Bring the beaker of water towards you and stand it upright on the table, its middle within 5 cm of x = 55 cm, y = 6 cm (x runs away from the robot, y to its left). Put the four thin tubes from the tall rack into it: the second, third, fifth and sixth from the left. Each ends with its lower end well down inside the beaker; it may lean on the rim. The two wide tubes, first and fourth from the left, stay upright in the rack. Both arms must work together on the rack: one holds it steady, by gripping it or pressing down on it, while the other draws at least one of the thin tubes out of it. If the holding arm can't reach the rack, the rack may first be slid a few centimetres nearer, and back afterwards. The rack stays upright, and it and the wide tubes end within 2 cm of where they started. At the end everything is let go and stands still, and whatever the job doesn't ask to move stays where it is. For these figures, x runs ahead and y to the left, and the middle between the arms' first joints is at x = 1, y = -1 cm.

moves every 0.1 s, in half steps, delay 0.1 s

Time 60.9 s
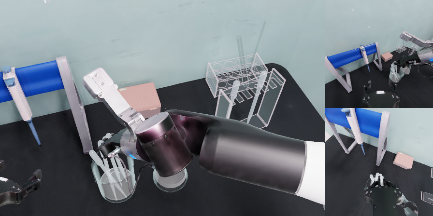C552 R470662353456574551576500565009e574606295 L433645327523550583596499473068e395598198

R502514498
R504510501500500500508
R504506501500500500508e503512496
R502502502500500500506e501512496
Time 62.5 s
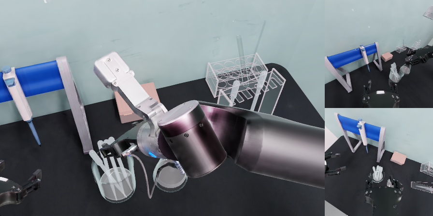C552 R479640342456574551575500566068e585602296 L433645327523550583596499473068e395598198

hold
hold
hold
hold
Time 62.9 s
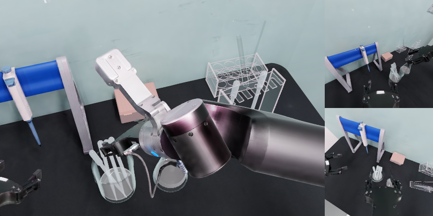C552 R479640342456574551575500566069e586601296 L433645327523550583596499473068e395598198

hold
hold
hold
hold
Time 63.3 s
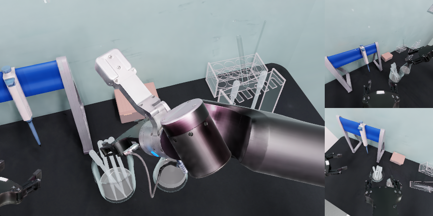C552 R479640342456574551575500566069e586601296 L433645327523550583596499473068e395598198

hold
hold
hold
hold
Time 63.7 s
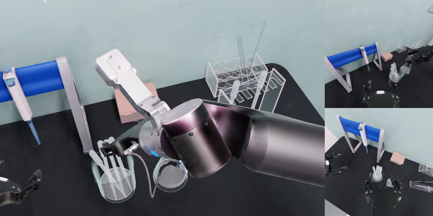C552 R479640342456574551575500566069e586601296 L433645327523550583596499473068e395598198

done
